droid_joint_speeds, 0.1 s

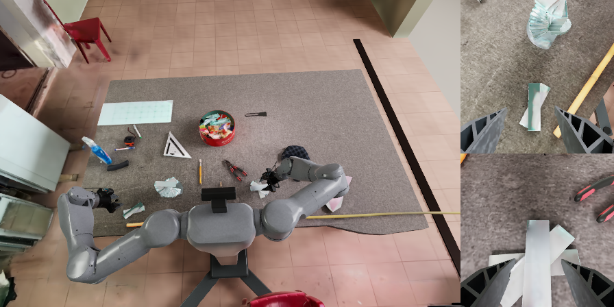R joints -7 -30 -45 -86 38 -15 37, 315 -218 38, -5 57 -82, 100 9 0, 49. L joints 161 -28 -153 -87 -18 4 -76, 213 534 181, 28 -32 -90, -77 -63 -1, 50. Camera -194 -40 1360, 49 0 -87, -5 -100 -2

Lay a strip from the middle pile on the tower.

[-0.14, -0.11, 0.00, 0.16, 0.02, -0.10, -0.08, 0.40, 0.00, 0.00, 0.00, 0.00, 0.00, 0.00, 0.00, 0.40]
